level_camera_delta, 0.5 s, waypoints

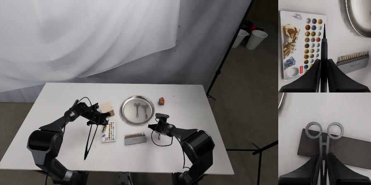R 143 907 416, 11 92 37, 97 -1 -26, 11. L -217 846 432, 44 89 8, 88 -45 17, 9. Camera 956, 0 78 63, 100 0 0

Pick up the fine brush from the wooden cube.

R553501491496502503489 L500500500500500500491
